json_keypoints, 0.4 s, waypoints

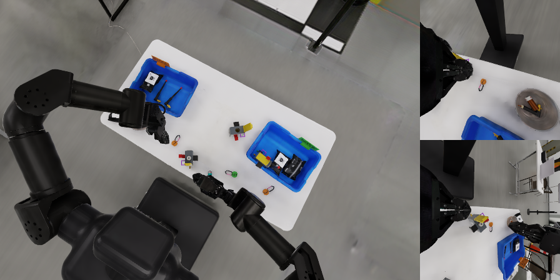R 258 -18 120, -2 70 -71, 100 2 0, 0. L 326 189 153, -22 -28 -93, 91 29 -30, 0. Camera 292 -82 1152, 15 9 -98, 52 -85 0
{"right": {"points": [260.2, -102.5, 204.8, 247.9, -18.3, 119.5, 267.9, -17.8, 119.5]}, "left": {"points": [352.0, 223.0, 265.3, 334.8, 192.1, 150.2, 316.6, 186.2, 156.2]}}

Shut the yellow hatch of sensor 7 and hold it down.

{"right": {"points": [260.2, -102.7, 205.2, 248.1, -18.3, 120.1, 268.1, -17.9, 120.1]}, "left": {"points": [344.8, 225.8, 254.5, 329.9, 192.6, 139.7, 314.7, 181.5, 146.7]}}
